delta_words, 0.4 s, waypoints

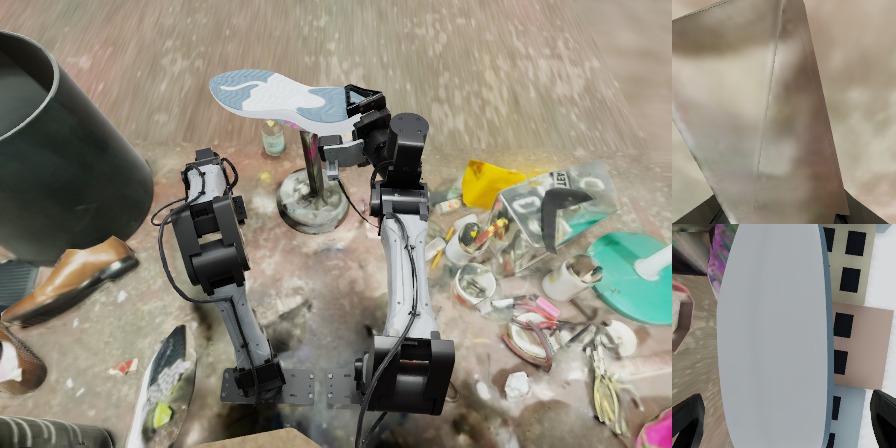R 43 533 540, -41 11 91, -18 -98 4, 97. L -258 896 490, -1 100 2, 95 0 32, 36. Camera 916, 2 87 49, 100 -2 0

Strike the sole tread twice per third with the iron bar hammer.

R down 1 tipaway 0 open 1 L right 3 up 1 near 8 tipnear 2 tipright 1 close 36
